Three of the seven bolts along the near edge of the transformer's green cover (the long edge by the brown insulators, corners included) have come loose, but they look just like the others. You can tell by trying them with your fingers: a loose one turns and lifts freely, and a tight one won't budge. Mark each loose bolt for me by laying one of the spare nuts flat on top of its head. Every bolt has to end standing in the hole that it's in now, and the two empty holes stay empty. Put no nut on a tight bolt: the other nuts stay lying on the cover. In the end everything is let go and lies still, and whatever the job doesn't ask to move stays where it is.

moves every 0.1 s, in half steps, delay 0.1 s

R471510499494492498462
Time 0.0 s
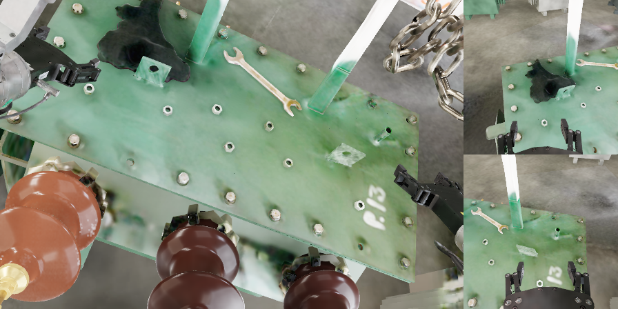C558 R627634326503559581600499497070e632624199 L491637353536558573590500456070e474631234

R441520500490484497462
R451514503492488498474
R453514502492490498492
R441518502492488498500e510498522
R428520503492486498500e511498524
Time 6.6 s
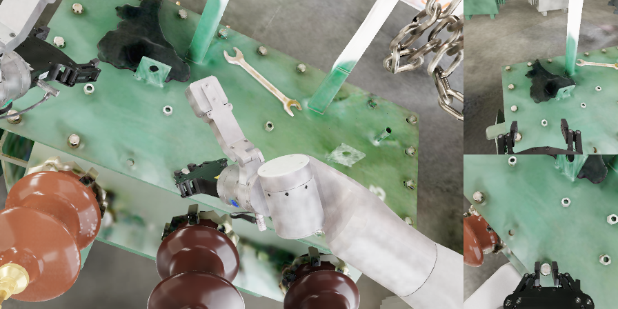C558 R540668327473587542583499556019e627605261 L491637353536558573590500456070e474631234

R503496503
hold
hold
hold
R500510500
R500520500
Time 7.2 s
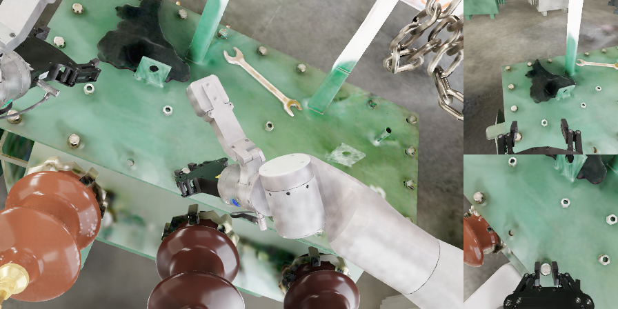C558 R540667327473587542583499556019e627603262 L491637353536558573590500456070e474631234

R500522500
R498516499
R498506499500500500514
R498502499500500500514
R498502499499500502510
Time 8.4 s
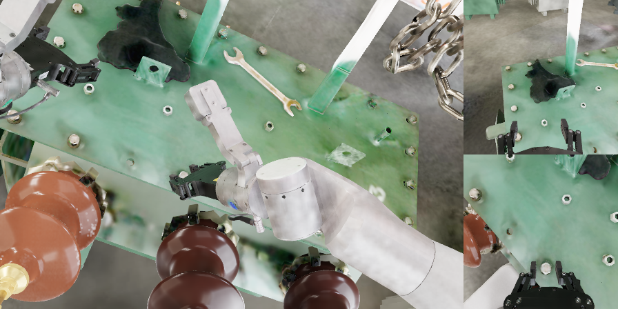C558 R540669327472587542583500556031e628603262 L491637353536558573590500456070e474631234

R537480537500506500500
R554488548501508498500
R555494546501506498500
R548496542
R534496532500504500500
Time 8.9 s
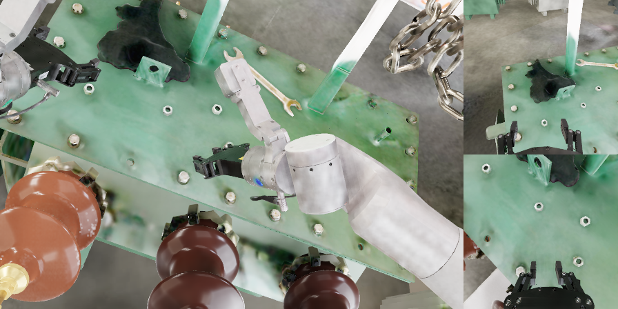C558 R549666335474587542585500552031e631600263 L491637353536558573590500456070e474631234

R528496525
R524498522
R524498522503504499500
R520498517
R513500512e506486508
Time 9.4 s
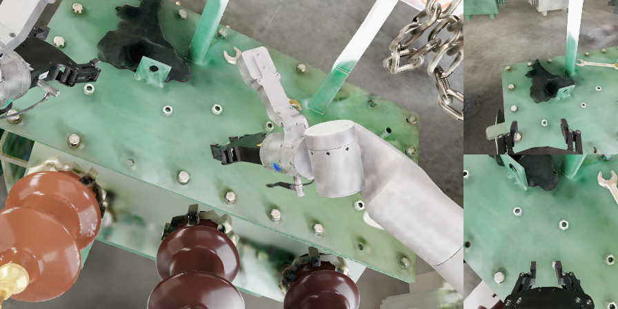C558 R556666341475587543587500550031e634597264 L491637353536558573590500456070e474631234

R515498513e506484508
R515498513
R513498512
R512498510500502500500
R508498507
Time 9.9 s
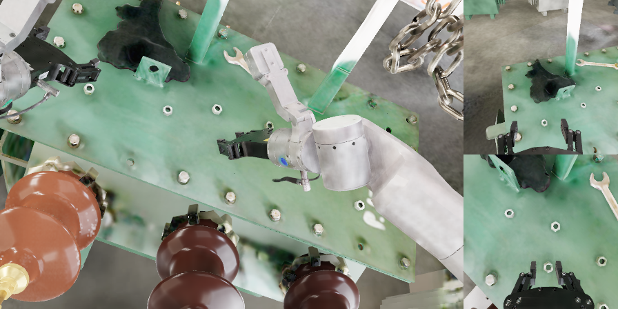C558 R559666344475587544587500549031e635595265 L491637353536558573590500456070e474631234

R503498503
hold
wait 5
R500514500
R500526500
R501530498
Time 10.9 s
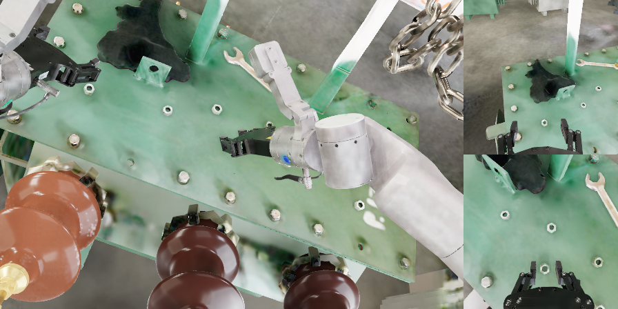C558 R560667345476586544587500548031e635595265 L491637353536558573590500456070e474631234

R497526495
R497518497
R497514497
R497508497498500499476
R499506497499500497476
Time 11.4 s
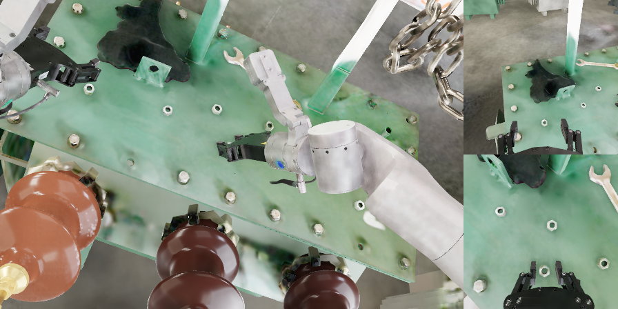C558 R560671345476587544588500548027e634596265 L491637353536558573590500456070e474631234

R497504497500500500486
R497502497500500500493
R499502497500498500493
R499502497500498500493
R501486498
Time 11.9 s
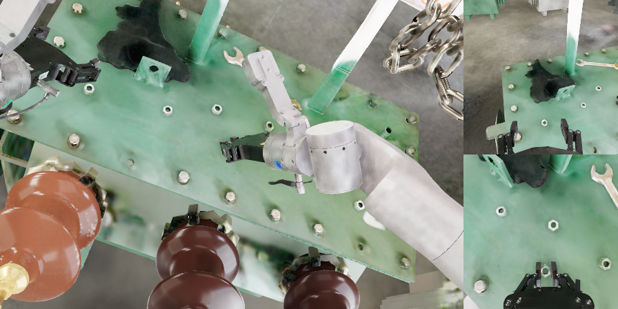C558 R560672345476587544587500548015e633596265 L491637353536558573590500456070e474631234

R501468498
R499474502
R499490502
hold
hold
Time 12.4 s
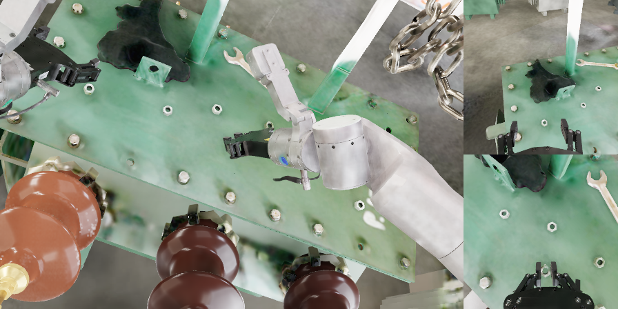C558 R560667345476587544587500549015e634596265 L491637353536558573590500456070e474631234

hold
R483496482
R464490468500496500490
R445494454499492502490
R440498450499494502490
R444500453
R447502456499494502490
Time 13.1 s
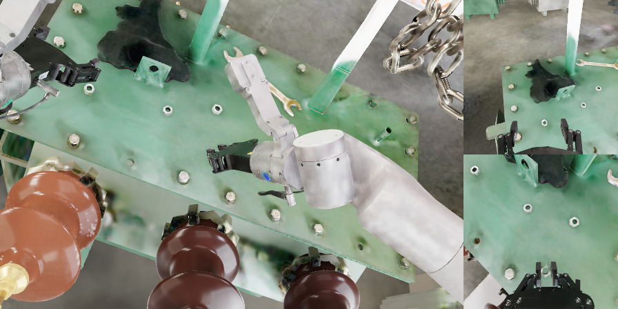C558 R551666336475587543586499551015e632599264 L491637353536558573590500456070e474631234

R451502462500494500490
R462504467
R469506473497494501490
R476510478499494502490
R487506489
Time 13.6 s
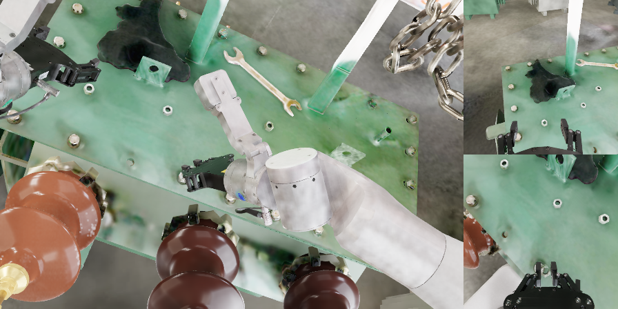C558 R542667329473587542584500554015e628602263 L491637353536558573590500456070e474631234

R492508493
R496510499
R499512497
R498510499
R498504499500500500517
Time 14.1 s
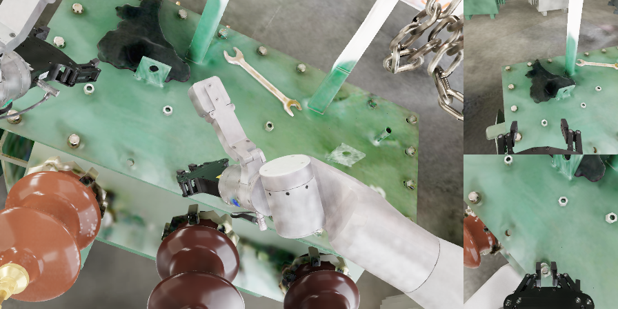C558 R541669328473586542584500555015e628602263 L491637353536558573590500456070e474631234

R499502497498500499517
R499502497498500499514
hold
hold
hold
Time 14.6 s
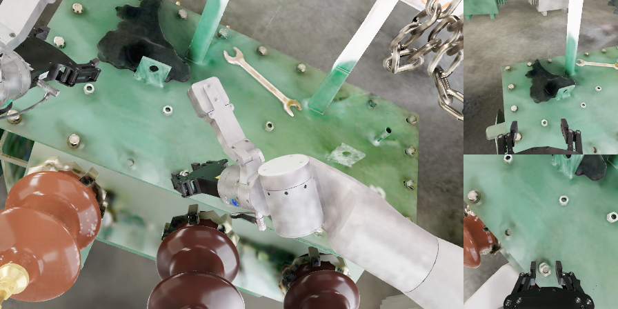C558 R540669327473587542584500555031e628602263 L491637353536558573590500456070e474631234

hold
R500486500
R500472500
R499476502
R501490503
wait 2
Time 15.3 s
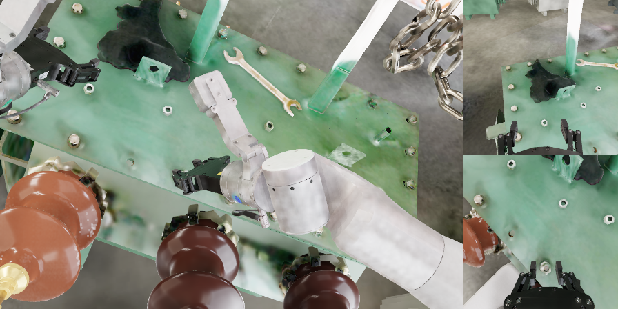C558 R540666327473587541584500555031e628602263 L491637353536558573590500456070e474631234

hold
R523500495
R543500488
R557504484
R555504484
R548504486
R535504490
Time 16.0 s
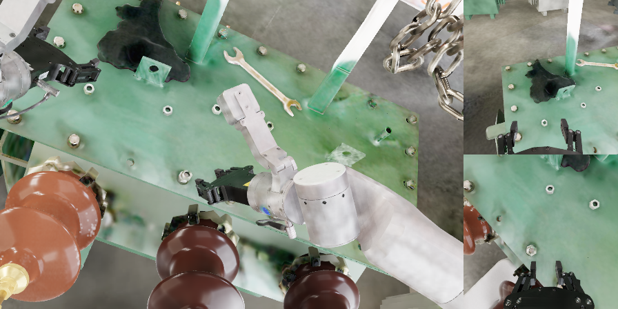C558 R551666324473587541583500555031e637601259 L491637353536558573590500456070e474631234

R526502491
R523502493
R521502494
R518502495
R514502494
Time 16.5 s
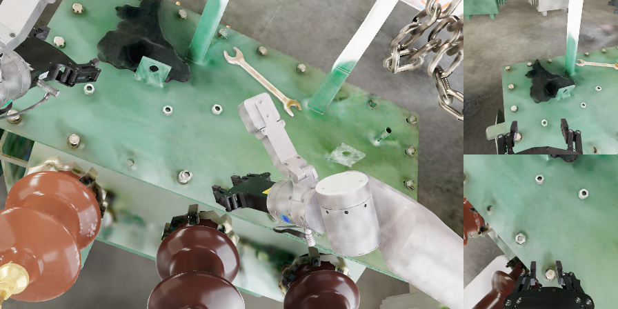C558 R557666322473587541584500555031e643599256 L491637353536558573590500456070e474631234

R514504494
R514504494
R512502495
R507502498
hold
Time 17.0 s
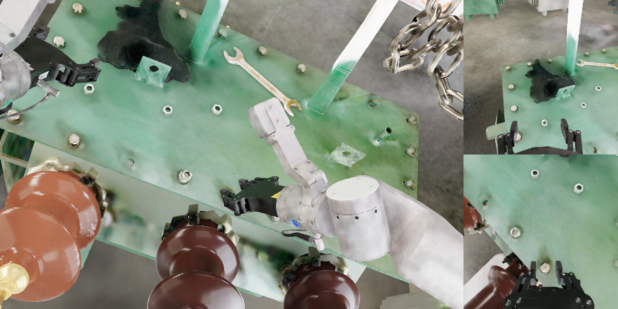C558 R560666321473587541584500555031e646599255 L491637353536558573590500456070e474631234

hold
hold
R501508498
R501514498
R501516498
R500516500
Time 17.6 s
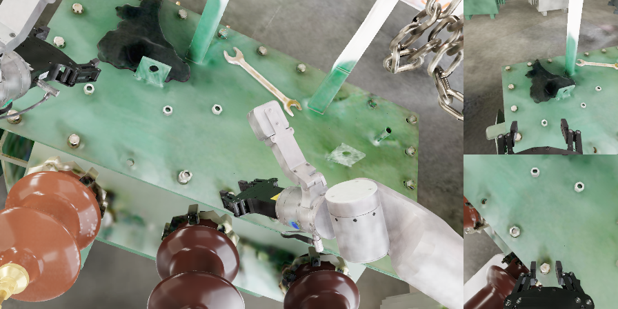C558 R560667321473587542584500555031e646599254 L491637353536558573590500456070e474631234

R498516499
R499516497
R499512497
R498512499
R497506501502498501479
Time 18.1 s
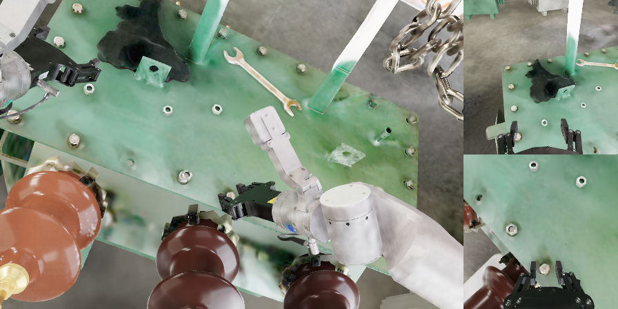C558 R561671321473587542584500555031e646600254 L491637353536558573590500456070e474631234

R498502499500498500479
R501500498500500500486
R502500501501502498491
R502496501501502498491
R500500500500500500491
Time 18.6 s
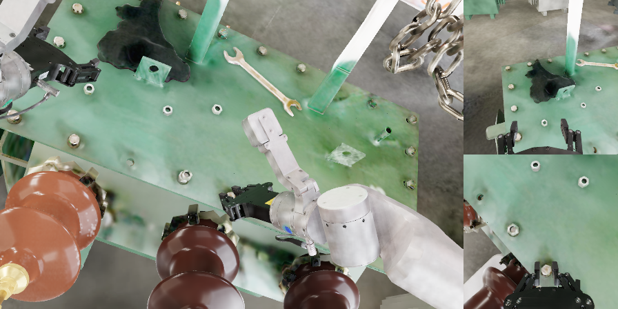C558 R560671321473587542583500555019e645600254 L491637353536558573590500456070e474631234

hold
hold
hold
hold
R500500500500500500514
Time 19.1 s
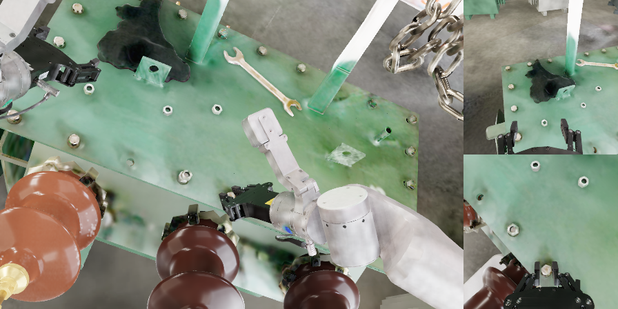C558 R560671321473587542583500555019e645600254 L491637353536558573590500456070e474631234

R500500500500500500513
R500500500500500500510
hold
hold
hold
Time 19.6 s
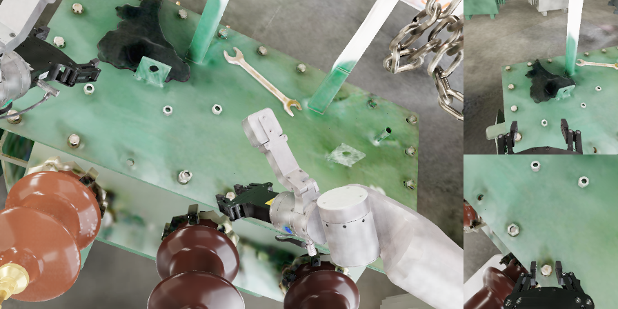C558 R560671321473587542583500555031e646600254 L491637353536558573590500456070e474631234

hold
R500486500
R500474500
R517470499
R537476495
R557488491
R557494491
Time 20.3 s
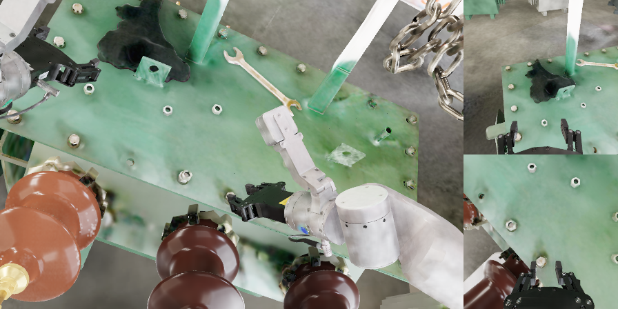C558 R565667320472587542583500556031e650598252 L491637353536558573590500456070e474631234

R552498493
R533498496
R526498496
R525498495
R526500496
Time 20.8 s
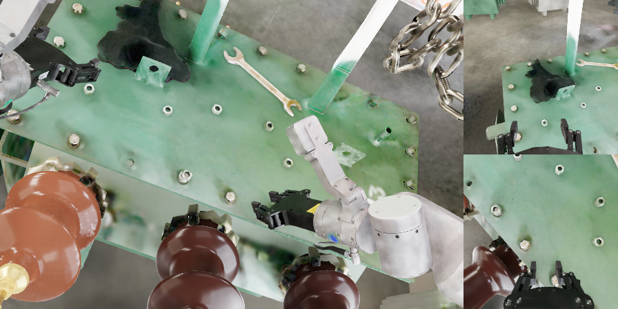C558 R574666318472587542583500555031e657594247 L491637353536558573590500456070e474631234

R520500496
R515500498
R515498498
R515498498
R515500498
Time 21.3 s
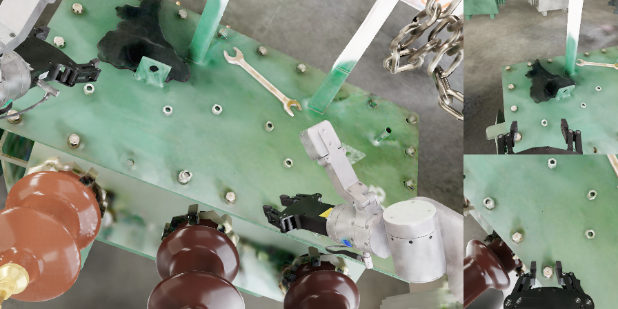C558 R579666317473587542583500555031e660592244 L491637353536558573590500456070e474631234

R511500497
R506500500
hold
hold
hold
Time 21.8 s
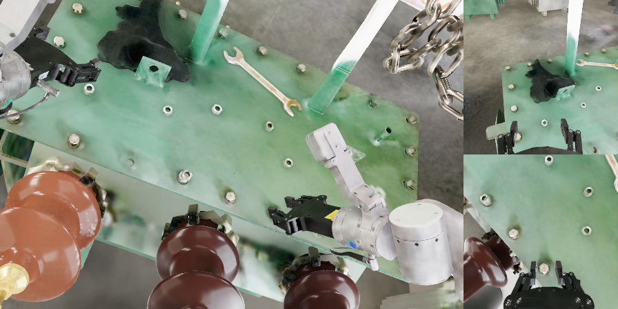C558 R581666316473587542583500555031e661591243 L491637353536558573590500456070e474631234

R500504500
R498510499
R499516497
R495516494
R495516494
R495516496
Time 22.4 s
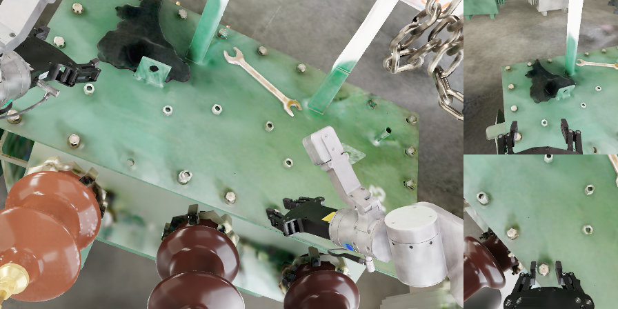C558 R581669316473586542583499555031e661592243 L491637353536558573590500456070e474631234

R497514497
R499512497
R499508497500500500479
R499504497498500499479
R496502499498500499486
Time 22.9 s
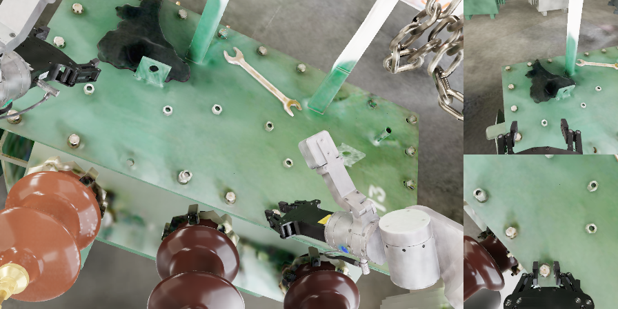C558 R581671316473587542583499555022e660593243 L491637353536558573590500456070e474631234

R498500499500500500492
R499496497500500500492
R499494497500500500492
R498490499
R500488500
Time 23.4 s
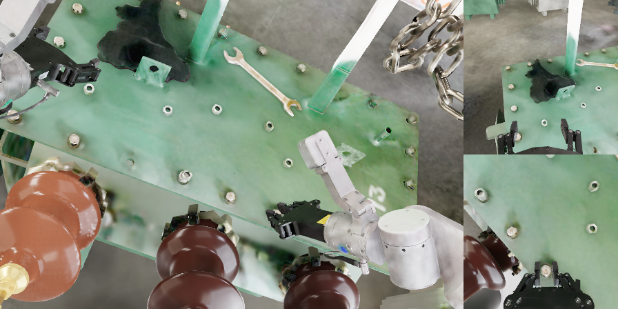C558 R581671316473587542583499555019e660593243 L491637353536558573590500456070e474631234

R498486499
R500484500
R497486501
R497492501
R500496500
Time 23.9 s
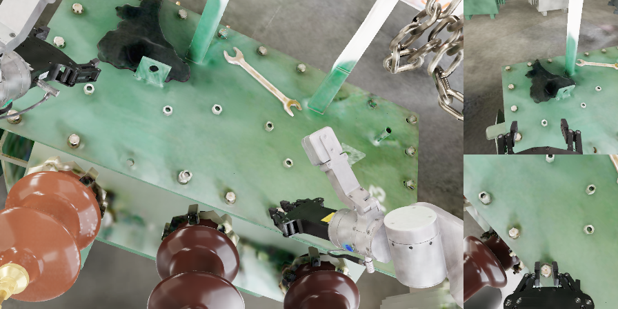C558 R581668316473587542583499555019e661592243 L491637353536558573590500456070e474631234

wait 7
R500510500
R500520500
R498522499
R497518497
R497510497500500500514
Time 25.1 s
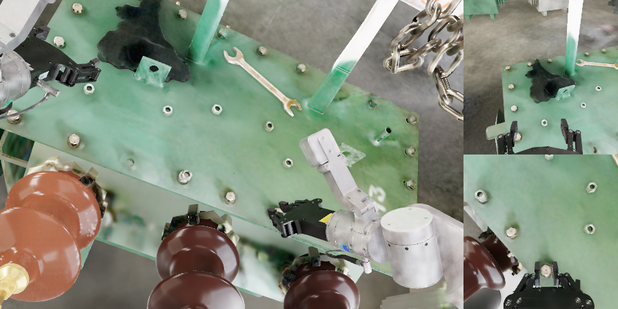C558 R581670316473587542584499555019e660592243 L491637353536558573590500456070e474631234

R499506497500500500514
R498504499500500500511
hold
hold
hold
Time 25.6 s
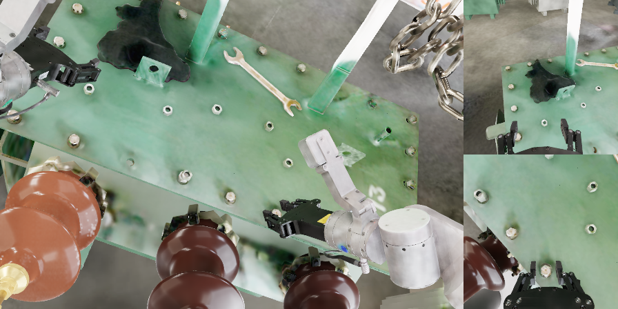C558 R581671316473587542584499555032e660593243 L491637353536558573590500456070e474631234

hold
R500486500500504500500
R501470503500506500500
R507472530499518502500
R519482554500532500500
R517490566502532501500
R510496562501524503500
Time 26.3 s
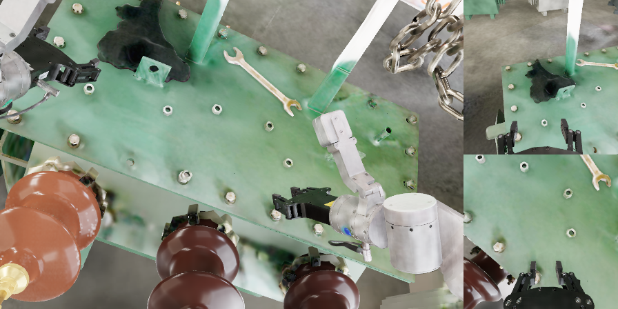C558 R584666323481587546592499540032e658594245 L491637353536558573590500456070e474631234

R512498554500520500500
R508496536500512500500e480516510
R505496531499510502500e481516507
R508502528499512502500
R507502525500512500500
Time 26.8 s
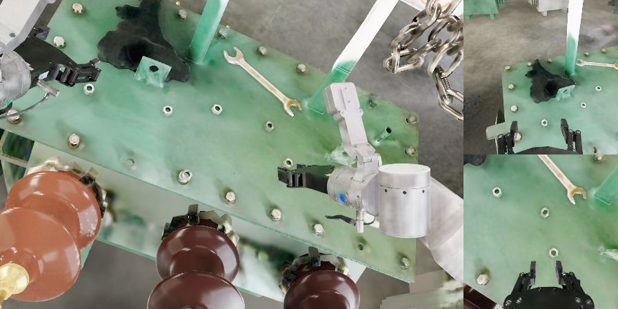C558 R587666334488587548597499526032e652598249 L491637353536558573590500456070e474631234

R504500520500510500500
R501498517499506502500
R502498515499506502500
R503496516500506500500
R503498516500506500500
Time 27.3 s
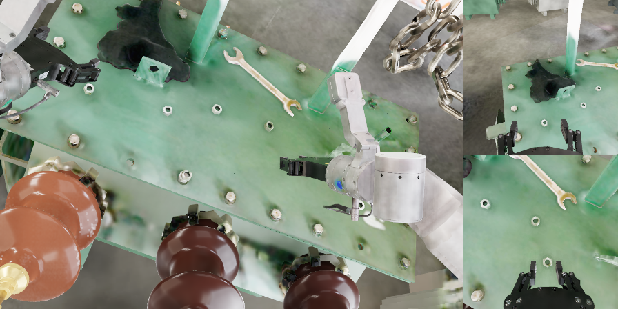C558 R588666339491587549598499519032e649599251 L491637353536558573590500456070e474631234

R503498516502506501500
R501496511
R501496504
hold
hold
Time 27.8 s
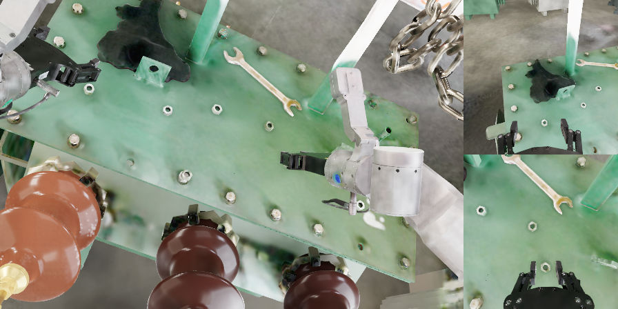C558 R588666341492587550599500516032e648599252 L491637353536558573590500456070e474631234

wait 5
R500514500
R500526500
R499530496
R497526495
R497518497
R497514497
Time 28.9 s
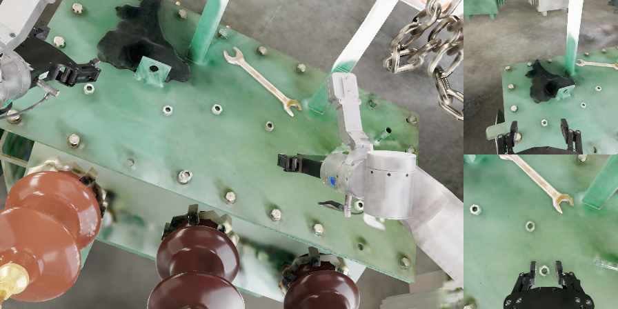C558 R589670342493586550599499516032e647600252 L491637353536558573590500456070e474631234

R497508497498500499476
R497504497498500499476
R496502499500500500485
R498502499500500500493
R499502497500500500493
